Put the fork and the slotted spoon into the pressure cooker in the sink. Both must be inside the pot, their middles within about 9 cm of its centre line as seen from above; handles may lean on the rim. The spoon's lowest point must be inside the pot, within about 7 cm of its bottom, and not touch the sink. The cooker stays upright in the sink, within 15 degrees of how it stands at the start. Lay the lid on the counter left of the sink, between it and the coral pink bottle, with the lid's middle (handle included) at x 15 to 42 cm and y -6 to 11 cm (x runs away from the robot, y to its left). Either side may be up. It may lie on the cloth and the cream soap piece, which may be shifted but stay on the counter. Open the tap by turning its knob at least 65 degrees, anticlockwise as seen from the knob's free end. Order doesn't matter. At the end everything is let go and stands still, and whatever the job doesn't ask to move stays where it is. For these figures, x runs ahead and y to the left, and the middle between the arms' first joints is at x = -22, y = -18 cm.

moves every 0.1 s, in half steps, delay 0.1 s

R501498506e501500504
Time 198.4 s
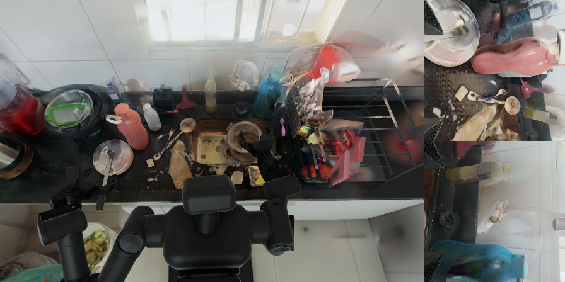C562 R546741397482525595598502518108e566771275 L385745341531559574593498462109e394740228

R504490524504500499500e505500514
R508480549511498498500e508498525
R510474570516494496500e513496538
R510468587519494490500e518492552
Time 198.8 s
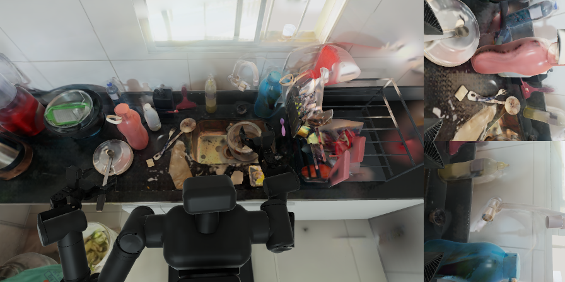C562 R547738406481518596598499520108e568771280 L385745341531559574593498462109e394740228

R507462596520492484500e522488563
R499458603522488477500e522484569
R495458604524486469500e523478574
R484468599522482460500e525474574
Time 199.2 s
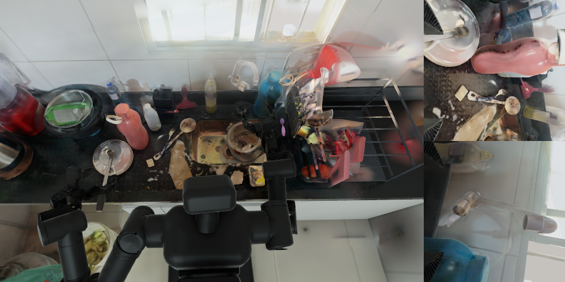C562 R548729426475505597595480526108e572768292 L385745341531559574593498462109e394740228

R476482591518480451500e526468572
R472496582513480446500e526464572
R470514573508478440500e525462568
R476530564503478439500e522460561
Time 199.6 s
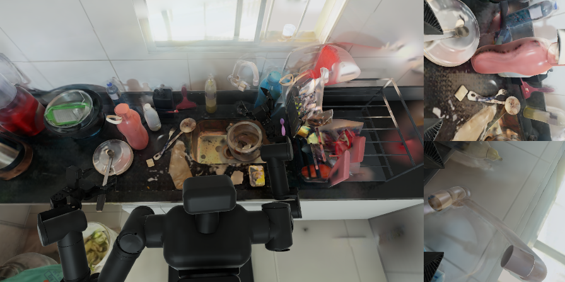C562 R542728443462508592574442535108e577762305 L385745341531559574593498462109e394740228

R485544554498480442500e520462552
R496550542496484448500e518464544
R505550532494488455500e517470533
R507542520494492466500e513476524
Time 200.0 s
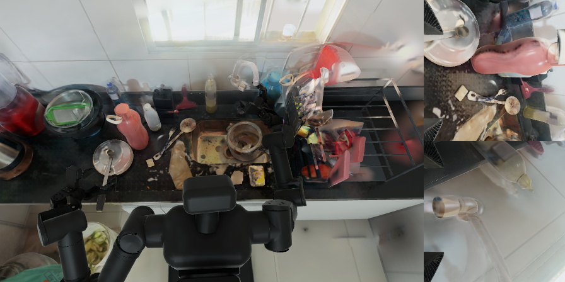C562 R540739451457526587542421544108e580755314 L385745341531559574593498462109e394740228

R507524512497494479500e507486514
R505510505498498491500e502494507
R503502503
hold
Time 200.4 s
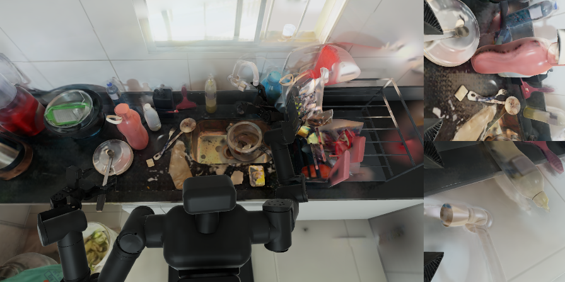C562 R541742453458531585534418547108e581753317 L385745341531559574593498462109e394740228

hold
hold
R499500504500500500460 L500500500500500500460
R498500508500500500460 L500500500500500500460
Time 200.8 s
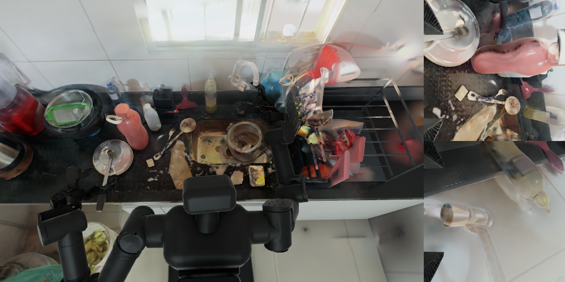C562 R541742453458531585534418547104e581753317 L385745341531559574593498462105e394740228

R496504509500500500460 L500500500500500500460
R494504509500500500463 L500500500500500500460
R494504507500500500479 L500500500500500500460
R496502507500500500488 L500500500500500500468
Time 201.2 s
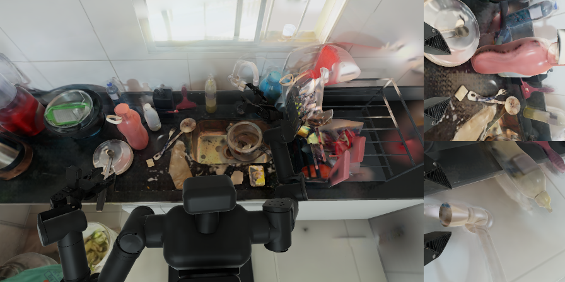C562 R540742455458532585534418547054e580752318 L385745341531559574593498462050e394740228

R494502507 L500500500500500500481
R494502507 L500500500500500500492
R494502507
R497502505 Le498490491
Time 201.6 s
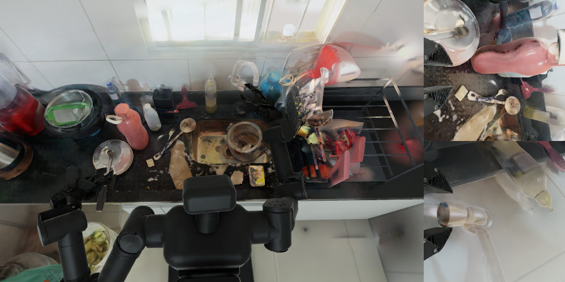C562 R540743456458532585534418547051e580752319 L385745341531559574593498462031e394740228

R497502505 Le498488491
R496502507
R494502507
R495502505
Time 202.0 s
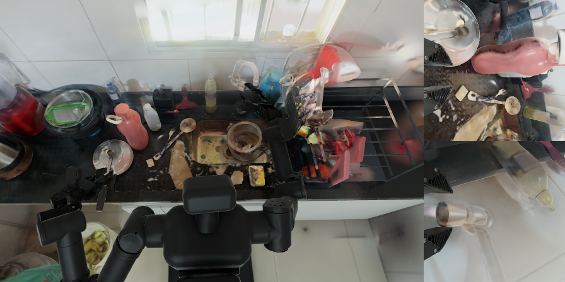C562 R539743457458532585534418547051e579751320 L385745341531559574593498462031e394739227

R495502505
R497504505
R494502507
R495502505
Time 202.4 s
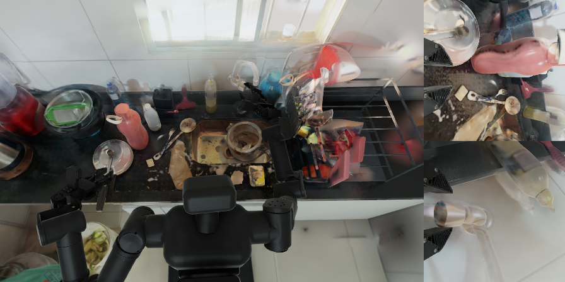C562 R539744458458532585534418547051e579751321 L385745341531559574593498462031e394738227

R495500503502498500476
R498502501502500500476
R501502502500500500482
R502502500500500500490
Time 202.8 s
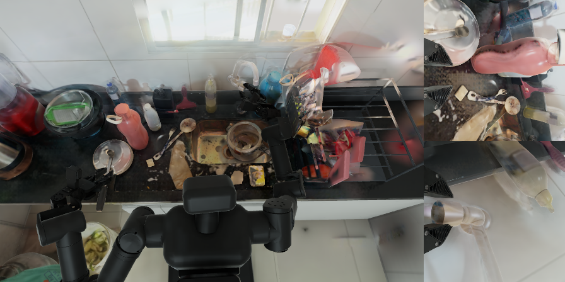C562 R538743458458531585533418546038e579751321 L385745341531559574593498462031e394738227

R502502500500500502489
R502502500500500500489
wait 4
R500500500508500494490
R500498500515500489490
R500498500525500483490
R500498500530500479490
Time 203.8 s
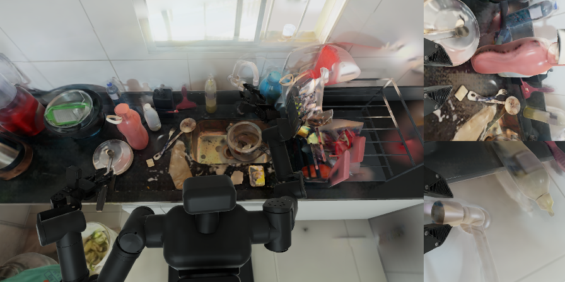C562 R538743458460525588527411538038e580752319 L385745341531559574593498462031e394738227

R500500500530500477490
R500500500532500477490
R500500500532500477490
R500500500530500479490
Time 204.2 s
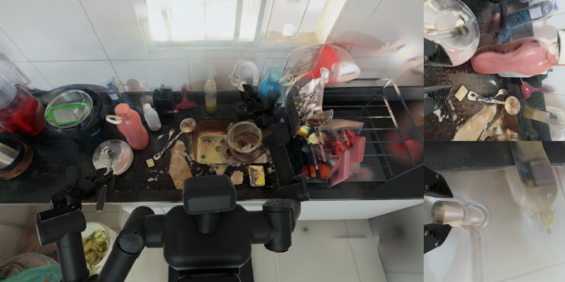C562 R538743458463510592511402515038e583753316 L385745341531559574593498462031e394738227

R500500500530500479490
R500500500530500477490
R500500500530500477490
R500500500530500477490
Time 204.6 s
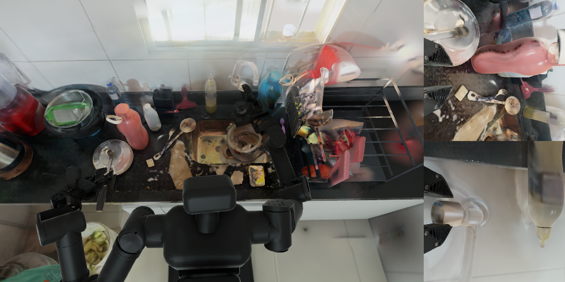C562 R538742458464496593497400495038e584752316 L385745341531559574593498462031e394738227

R500500500530500479490
R500500500530500479490
R500500500530500477490
R500500500530500477490
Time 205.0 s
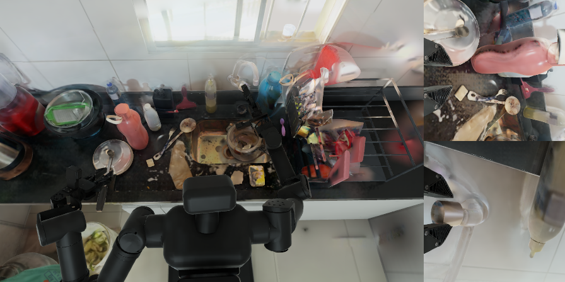C562 R538742458462481590480406472038e583751317 L385745341531559574593498462031e394738227

R500500500530500477490
R500500500530500479490
R500500500530500479490
R500500500530500477490
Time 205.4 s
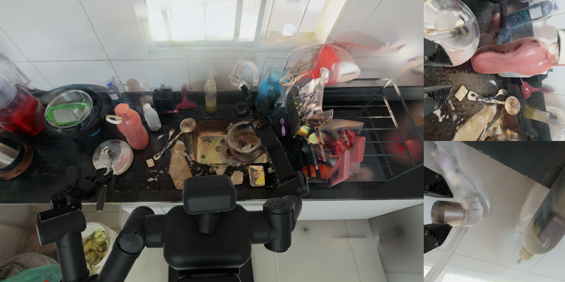C562 R538742458457468584465420452038e581750321 L385745341531559574593498462031e394738227

R500502500518500486490
hold
hold
hold
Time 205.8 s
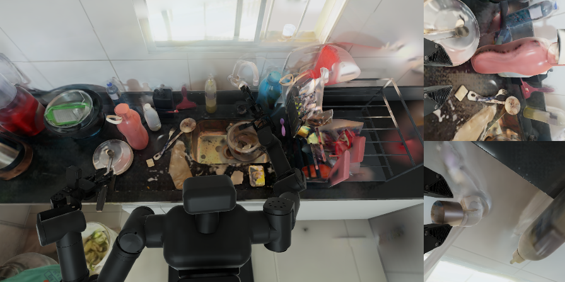C562 R538741458454462581459428443038e579749324 L385745341531559574593498462031e394738227

R502502500500500500519
R502502500500500500519
R500500500500500500516
R498498500500500502507
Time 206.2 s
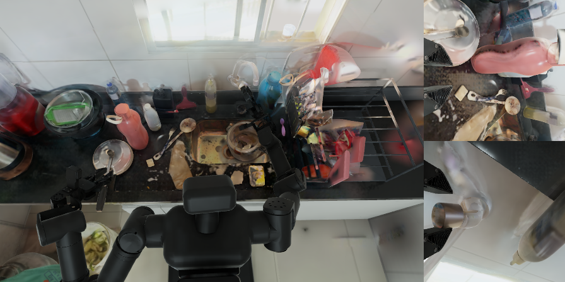C562 R539742458455462581459428444052e579749324 L385745341531559574593498462031e394738227

hold
hold
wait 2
R508506485
R515512473
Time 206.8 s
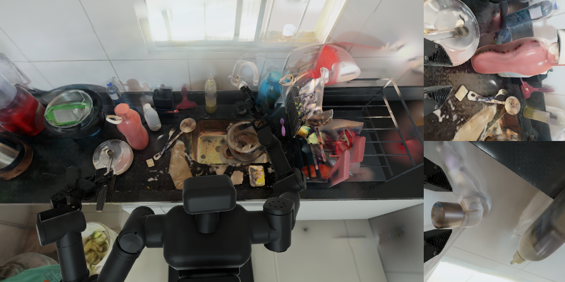C562 R538742457455462581460428443056e580749322 L385745341531559574593498462031e394738227

R529524456
R536530445
R538532439496500501500
R536528439493500502500
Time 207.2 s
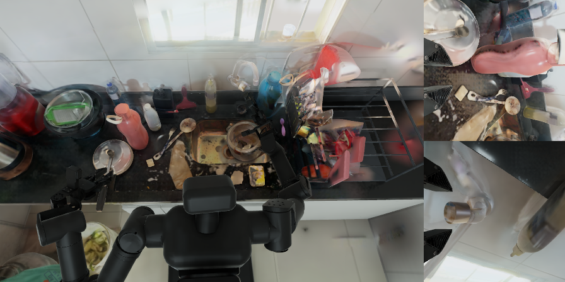C562 R544746447455462581461427444056e586752313 L385745341531559574593498462031e394738227

R538520437489502510500
R537516433484502517500
R523510450487502511500
R522504454485502513500
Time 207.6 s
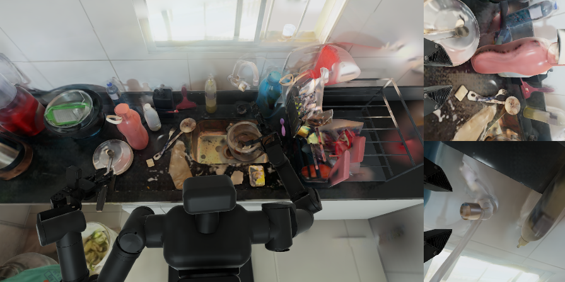C562 R550749435459466585466419451056e595753299 L385745341531559574593498462031e394738227

R525498447478502521500
R529498439476502523500
R525498440476502523500
R524496442475502525500
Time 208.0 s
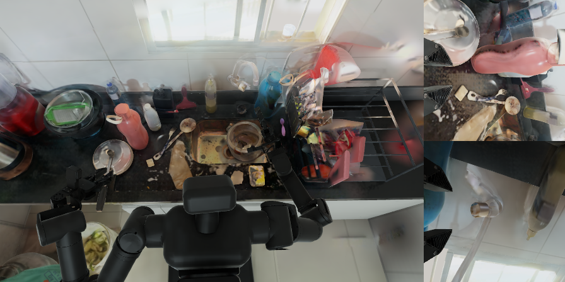C562 R556748425467474591481408467056e602752286 L385745341531559574593498462031e394738227

R524496442475502525500
R524496442476504523500
R523494442476504523500
R523494442475502525500
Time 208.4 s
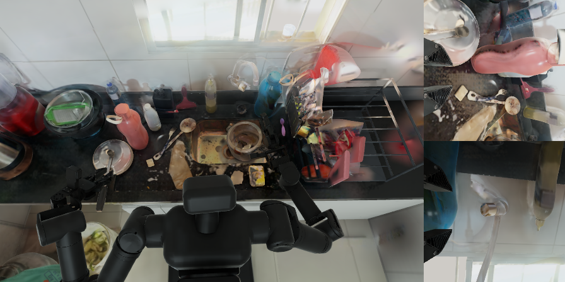C562 R560747415472484595497402482056e606748274 L385745341531559574593498462031e394738227

R524494444476502523500
R524488442476504523500
R524482442476504523500
R525462440476504523500
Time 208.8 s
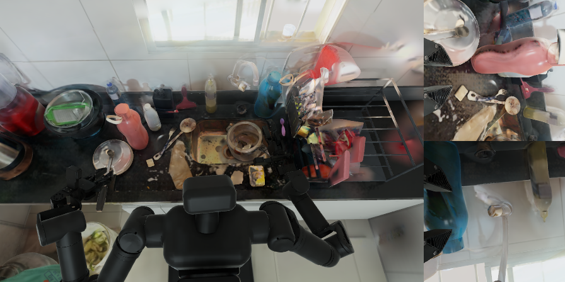C562 R565744403477499597518402503056e608742259 L385745341531559574593498462031e394738227

R527444439476506523500
R522418444484506517500
R520404453489508512500
R513436474497506505500
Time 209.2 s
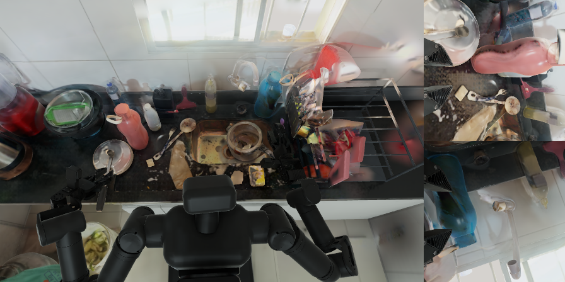C562 R569733393479510597530406516056e606740248 L385745341531559574593498462031e394738227

R502472492
hold
hold
hold
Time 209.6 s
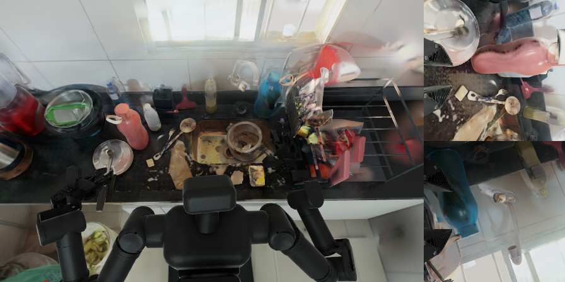C562 R570728391481510598532407516056e605740246 L385745341531559574593498462031e394739227

hold
L500504502e502504500
L498516508500498498500e505512505
L498532518501494496500e512524511
L499548529501492494500e518538519
L507560537501492494500e524548527
